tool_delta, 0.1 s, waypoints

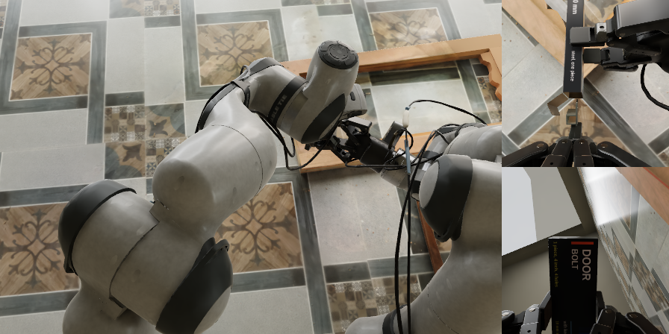R 210 992 534, -83 -1 56, -22 93 -31, 49. L 151 946 458, 0 100 0, 80 0 -60, 1. Camera 1192, 1 92 39, 100 -1 0

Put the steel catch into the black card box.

R500500500501500500500 L509502504500500500499
